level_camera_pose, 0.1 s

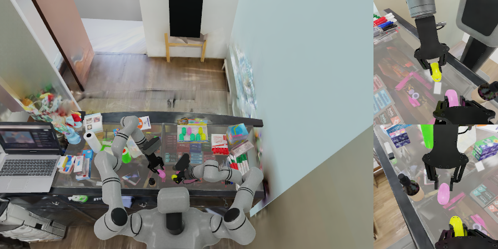R -28 1130 426, -47 86 19, 53 10 84, 22. L -121 1109 460, 42 82 -39, -68 0 -73, 30. Camera 1156, 2 82 57, 100 -3 0
R493783357453586519553510584022 L470777365542582461432500427030

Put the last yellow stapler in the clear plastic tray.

R493776357453586521555510583011
